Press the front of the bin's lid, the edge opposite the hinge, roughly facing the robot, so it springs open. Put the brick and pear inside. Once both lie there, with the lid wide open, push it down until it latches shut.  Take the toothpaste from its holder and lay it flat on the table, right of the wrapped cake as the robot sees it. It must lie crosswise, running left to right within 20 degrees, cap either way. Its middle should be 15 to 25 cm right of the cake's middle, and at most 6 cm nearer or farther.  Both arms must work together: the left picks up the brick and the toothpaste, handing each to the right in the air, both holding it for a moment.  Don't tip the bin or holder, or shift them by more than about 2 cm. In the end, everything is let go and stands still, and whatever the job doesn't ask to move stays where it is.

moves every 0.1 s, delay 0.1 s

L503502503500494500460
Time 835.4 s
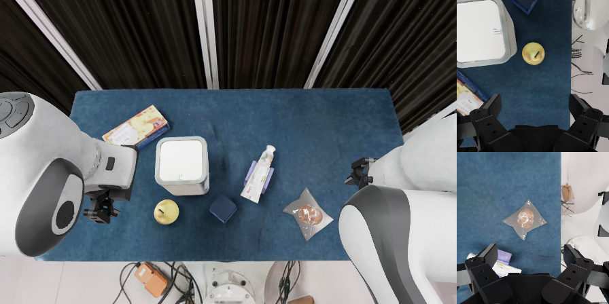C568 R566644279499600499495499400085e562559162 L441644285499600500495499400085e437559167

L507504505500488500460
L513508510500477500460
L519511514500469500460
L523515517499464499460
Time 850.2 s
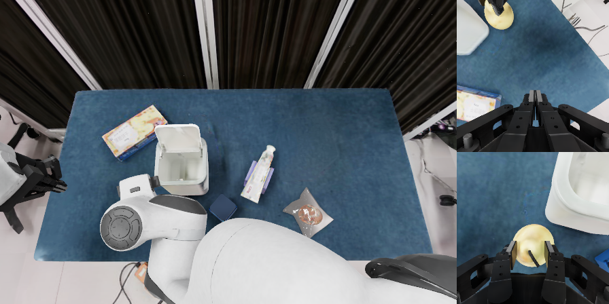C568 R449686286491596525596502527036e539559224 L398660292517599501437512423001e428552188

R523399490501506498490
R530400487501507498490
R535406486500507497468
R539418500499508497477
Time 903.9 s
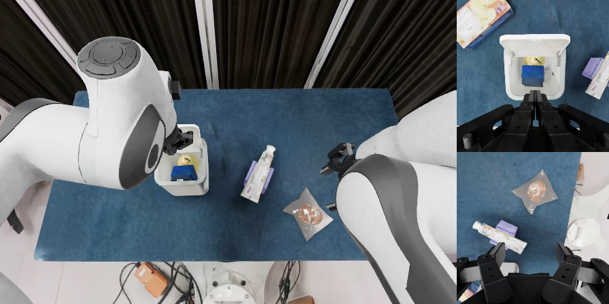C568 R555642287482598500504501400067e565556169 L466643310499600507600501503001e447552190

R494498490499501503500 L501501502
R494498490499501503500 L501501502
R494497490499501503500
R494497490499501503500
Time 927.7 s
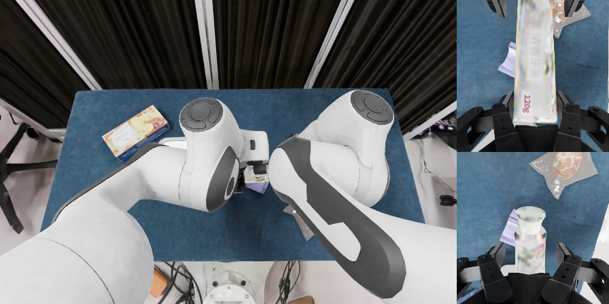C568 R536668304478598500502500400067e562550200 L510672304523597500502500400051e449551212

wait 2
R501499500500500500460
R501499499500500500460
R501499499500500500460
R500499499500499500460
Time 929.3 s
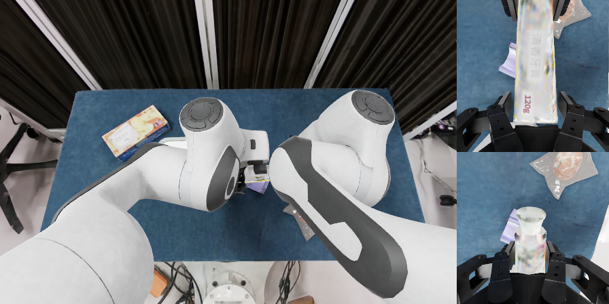C568 R536668304478598500503500400039e562550200 L510671304523597501502500400065e449551212

R502499500 L496488500
R503499500 L492475499
R516503497 L481454493499499501500
R530507494 L469436486499500502500
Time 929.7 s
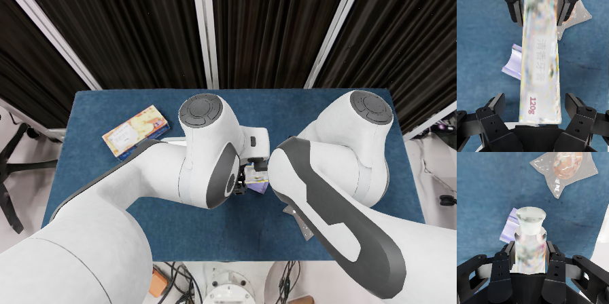C568 R536668304478598500503500400039e562550200 L510669305523597501503500400076e449551210

R554515489 L450436476500500504500
R575520486500501500490 L435442468502500505500
R587523483 L421461467502500506500
R591524481 L410479468502499507500
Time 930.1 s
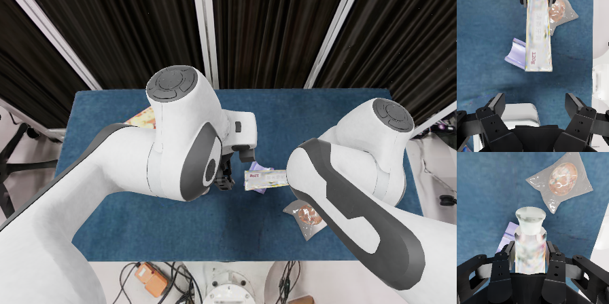C568 R549673301478597499504499400039e564550201 L499651302522598499502499400076e446551197

R589524481 L403493472501499508500
R586524482 L400500475500500509500
R585526484 L400502477500500510500
R585528485 L402501477500500510500
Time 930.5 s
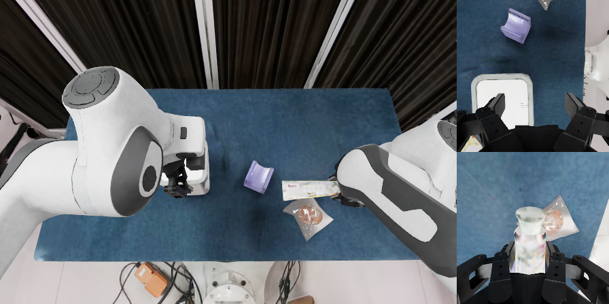C568 R578680295477597500503501400039e568551202 L472646297518598500503500400076e444553181

R587531486 L413500478500500509500
R588532486 L423499478500500509500
R590532487 L440500479500500508500
R591531489497500499490 L453501481500500507500
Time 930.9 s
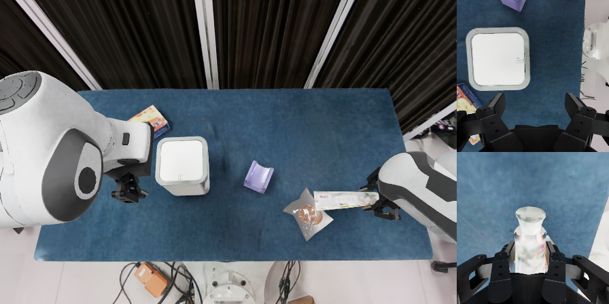C568 R601687289477597501503502400039e572552208 L450645294514599501503500400076e443555176

R582536492 L469502483500501506500
R571541494 L479503484499501506500
R547548500 L485503485499501506500
R527554504 L487503486499500505500
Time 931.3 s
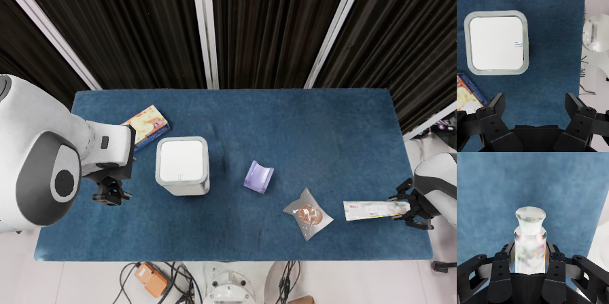C568 R621695285478598500504501400039e577554218 L445645293513599501503501400076e444555175

R513547506 L488503486499500505500
R506538507 L488503486499500505500
R505527508 L488503486499500505500
R506518508 L488503486499500505500
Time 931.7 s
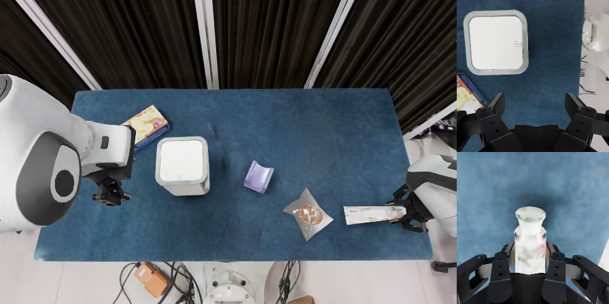C568 R624708284478598497505498400039e581559231 L445645293513599501503501400076e444555174

R507512507502502501490 L488503486499500505500
R507510506502503501490 L489503488500500505500
R507508506502503501490 L492501491500500503500
R506507505 L496500495
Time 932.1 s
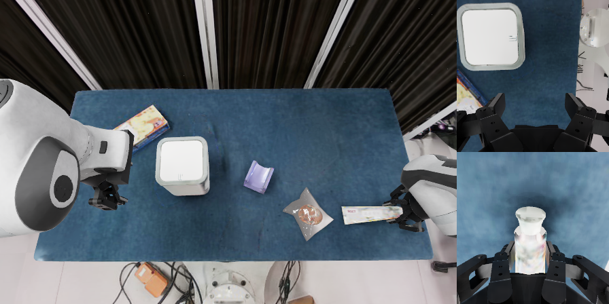C568 R624710285478598498505499400039e582561234 L443645290510600500503500400076e444556173

R505506505 L498500498
R505506506
R505506506
R505506505
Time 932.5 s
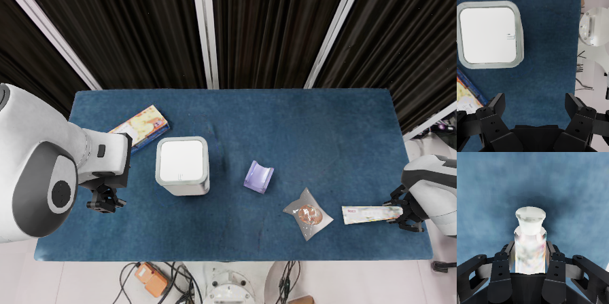C568 R624711285478598498504499400039e582561234 L442645290510600500503500400076e444557171

R505506505
R505506505
R505506505
R505506505
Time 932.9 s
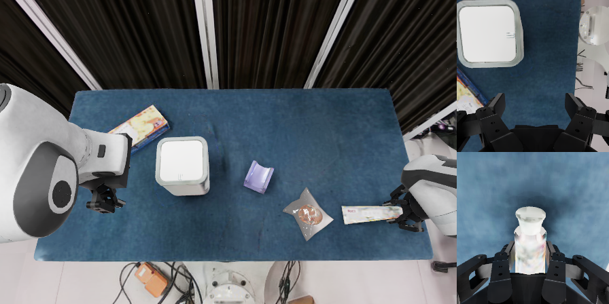C568 R624711285478598499504500400039e582561234 L442645289509600500503500400076e445557172

R505506504
R505505503
R503503502
hold
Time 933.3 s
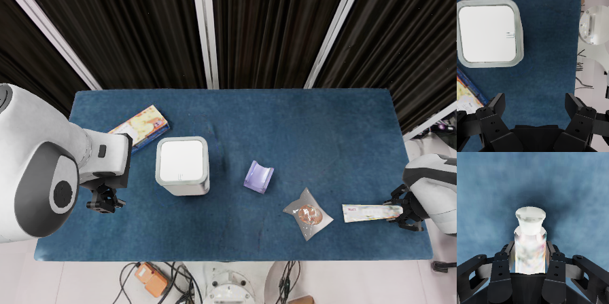C568 R626712286477597499502500400039e583562235 L442645289509600500503500400076e445557172

hold
R499497501
R499497501
R499497500
R498497500
R498497499
R498497499
R498497499
R498497499
R498497499500500501528
